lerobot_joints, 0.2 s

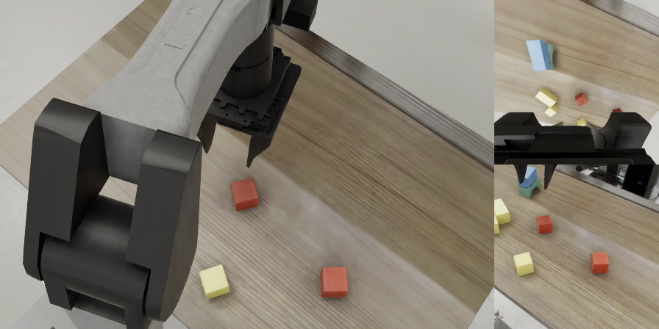R joints 21 107 91 -75 0 2, 280 112 118, -1 0 -100, 32 -95 -1, 48. Camera 49 -107 750, 33 28 -90, 64 -77 0
{"j1.pos": 21.3, "j2.pos": 106.8, "j3.pos": 91.4, "j4.pos": -75.4, "j5.pos": -0.4, "j6.pos": 2.4, "grip.pos": 65}

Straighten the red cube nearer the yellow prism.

{"j1.pos": 15.7, "j2.pos": 101.2, "j3.pos": 84.3, "j4.pos": -68.8, "j5.pos": -3.0, "j6.pos": 18.2, "grip.pos": 66}
